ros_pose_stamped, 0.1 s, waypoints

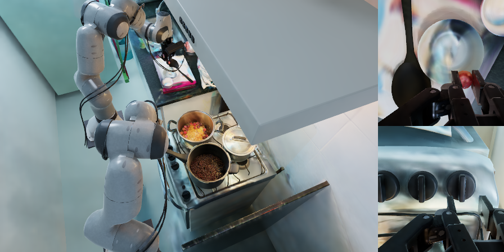R 252 176 56, 29 -1 -96, 0 100 0, 30. L 469 668 152, 0 -1 -100, -95 -30 0, 17. Camera 172 -550 1223, 19 52 -83, 94 -35 -1
right_pose: {position: {x: 0.2520, y: 0.1756, z: 0.0564}, orientation: {x: 0.002, y: 0.989, z: -0.003, w: 0.146}}
right_gripper: {position: 0.0302}
left_pose: {position: {x: 0.4689, y: 0.6677, z: 0.1519}, orientation: {x: 0.807, y: -0.590, z: 0.002, w: 0.002}}
left_gripper: {position: 0.0174}

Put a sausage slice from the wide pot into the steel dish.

right_pose: {position: {x: 0.2538, y: 0.1769, z: 0.0507}, orientation: {x: 0.014, y: 0.989, z: 0.002, w: 0.144}}
left_pose: {position: {x: 0.4691, y: 0.6676, z: 0.1519}, orientation: {x: 0.807, y: -0.591, z: 0.003, w: 0.001}}
left_gripper: {position: 0.0175}
